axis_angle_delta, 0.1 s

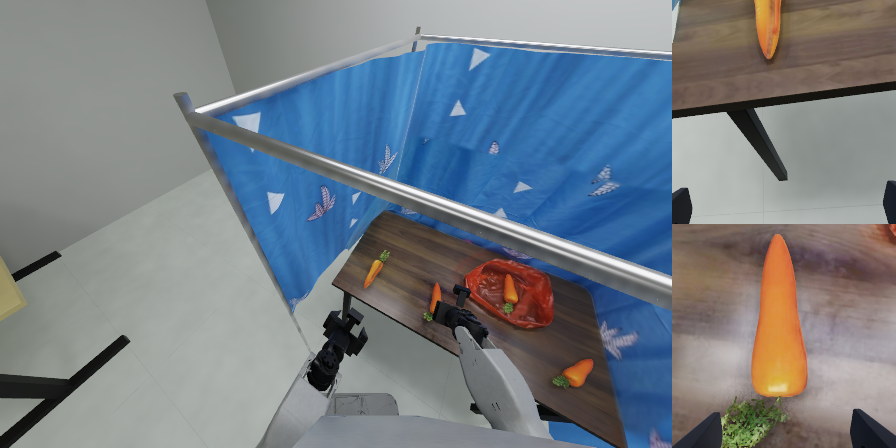R 402 -337 112, 54 -23 -81, -38 -92 1, 59. L 360 11 127, 69 -39 -61, -57 -81 -12, 89. Base. Camera 158 62 861, 66 0 -75, 0 -100 0

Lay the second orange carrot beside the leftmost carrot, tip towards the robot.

right position: 1.1 -0.3 -0.9; rotation: 0.41 0.84 0.35 1.4; gripper: 6.0
left position: 0.0 0.0 0.0; rotation: -0.94 0.33 -0.03 0.1
base: 0.0 0.0 0.0
